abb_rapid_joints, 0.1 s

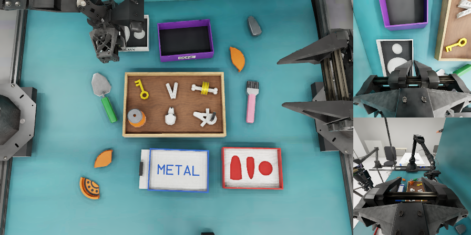R joints -1 -55 68 0 -12 0, -2 -178 307, -1 100 -2, 100 1 0, 64. L joints 37 13 30 -16 36 50, 209 142 31, 0 -26 -96, -100 0 1, 5. Camera -128 -3 673, 20 0 -98, -2 -100 0
T_ROB_R: MoveAbsJ [-0.7,-54.6,68.2,-0.2,-12.4,0.3], vmax, fine, tool0;
T_ROB_R: g_MoveTo 63.8;
T_ROB_L: MoveAbsJ [37.5,13.0,30.2,-16.3,36.1,49.8], vmax, fine, tool0;
T_ROB_L: g_MoveTo 5.2;

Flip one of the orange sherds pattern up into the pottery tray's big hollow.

T_ROB_L: g_MoveTo 17.8;
